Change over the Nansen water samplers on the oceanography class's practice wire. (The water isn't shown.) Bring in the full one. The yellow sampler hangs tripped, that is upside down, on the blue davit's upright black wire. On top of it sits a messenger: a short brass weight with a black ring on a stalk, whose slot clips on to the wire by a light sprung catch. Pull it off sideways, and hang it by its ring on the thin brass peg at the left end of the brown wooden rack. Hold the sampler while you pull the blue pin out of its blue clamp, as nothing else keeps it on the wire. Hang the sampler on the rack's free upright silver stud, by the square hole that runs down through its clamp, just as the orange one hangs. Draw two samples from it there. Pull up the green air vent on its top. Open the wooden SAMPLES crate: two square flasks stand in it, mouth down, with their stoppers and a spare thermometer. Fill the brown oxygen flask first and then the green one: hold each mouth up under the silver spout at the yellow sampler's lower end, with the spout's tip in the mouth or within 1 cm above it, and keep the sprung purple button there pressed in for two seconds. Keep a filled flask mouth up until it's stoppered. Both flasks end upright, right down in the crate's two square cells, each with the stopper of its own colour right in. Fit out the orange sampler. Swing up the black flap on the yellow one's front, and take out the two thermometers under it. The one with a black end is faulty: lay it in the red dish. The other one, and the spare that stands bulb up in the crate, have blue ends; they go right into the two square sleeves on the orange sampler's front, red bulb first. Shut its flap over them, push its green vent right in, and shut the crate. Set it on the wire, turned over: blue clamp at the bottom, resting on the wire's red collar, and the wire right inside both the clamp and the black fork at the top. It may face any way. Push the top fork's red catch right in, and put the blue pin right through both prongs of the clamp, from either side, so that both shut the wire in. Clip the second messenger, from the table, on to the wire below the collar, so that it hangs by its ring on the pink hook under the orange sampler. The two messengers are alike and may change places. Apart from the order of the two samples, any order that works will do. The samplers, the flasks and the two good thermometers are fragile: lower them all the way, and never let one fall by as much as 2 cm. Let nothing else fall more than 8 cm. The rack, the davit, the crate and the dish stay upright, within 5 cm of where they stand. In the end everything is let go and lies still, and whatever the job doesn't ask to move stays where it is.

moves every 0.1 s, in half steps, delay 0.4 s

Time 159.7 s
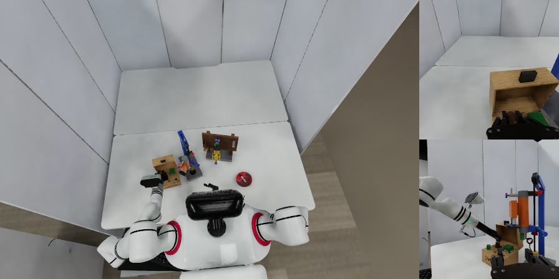C561 R485797341411500545545500589045e588754290 L425812372490557582599500512018e406745262

L499504498
L499504498
L499504498
L499504498
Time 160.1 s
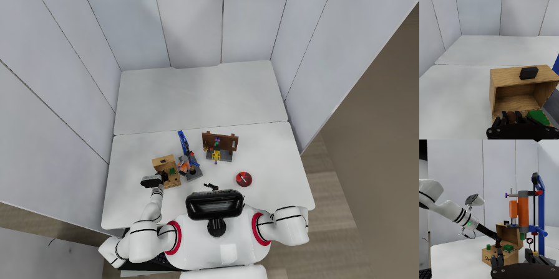C561 R485797341411500545545500589045e588754290 L425813372490557582599500512018e407746262

L498504496
L498504496
L499504498
L499502498
L499502498
L499502498
L499502498
L499502498
L499502498500500500516
L499502498500500500516
L502500499499500498513
L505496502
L502496504
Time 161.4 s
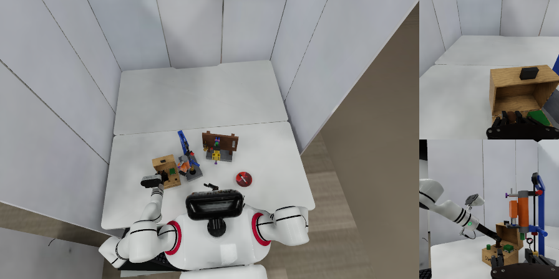C561 R485797341411500545545500589045e588754290 L424814372490557582599500512025e407746262

hold
hold
L501492493
L502486486
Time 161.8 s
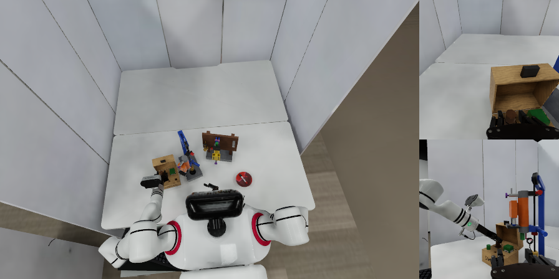C561 R485797341411500545545500589045e588754290 L425814372490557581599499512033e407745261

L509480473500496500500
L515476463502492499500
L543488469505484497508
L556504478506480499508
L554508488504486496506
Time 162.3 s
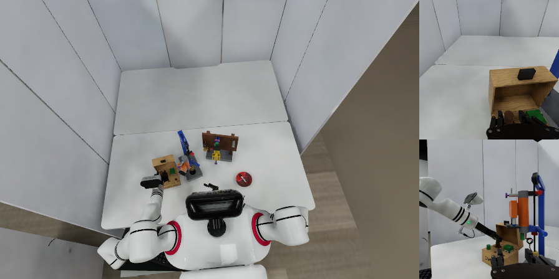C561 R485797341411500545545500589045e588754290 L426810368489556582599500513033e410747258

L537512502502490499500
L528516511499494503500
L534514514
L527508513502498499500
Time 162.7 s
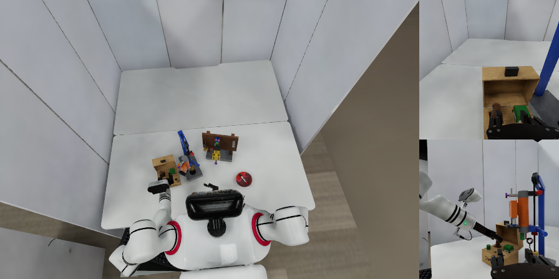C561 R485797341411500545545500589045e588754290 L435810365481553582597499523041e420752255

L521508510
L517504507e498506528
L509504509e485502532
L498506510
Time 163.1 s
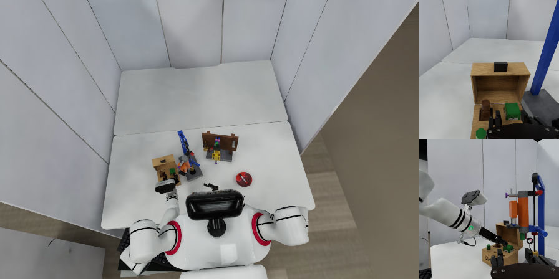C561 R485797341411500545545500589045e588754290 L440812367479553582597500525041e425755258

L497508508
L497508508
L500506509e489500528
L503506510e487500531
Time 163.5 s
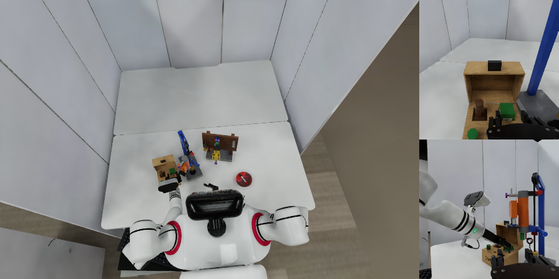C561 R485797341411500545545500589045e588754290 L441813369478553582597500525041e425755261

L499502507
hold
hold
hold
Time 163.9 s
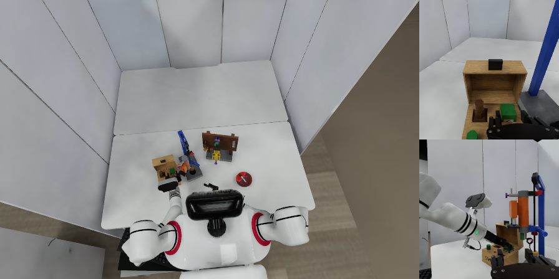C561 R485797341411500545545500589045e588754290 L441814370479553582597499526041e424755264

L500504500501498502500
L500504504
L501506511504500500500
L497508517507500501500e495500521
L496510518508502503500e496500527
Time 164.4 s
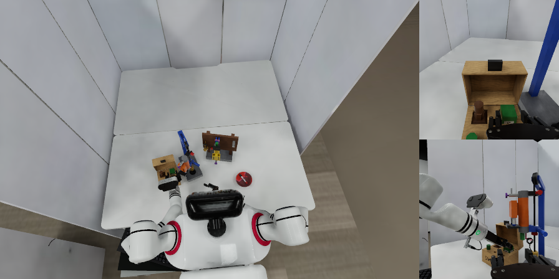C561 R485797341411500545545500589045e588754290 L440815371478553582597500526041e423755266

L497508521509502504500
L496508518506502504500
L505506513505502502500
L503500510504500500477
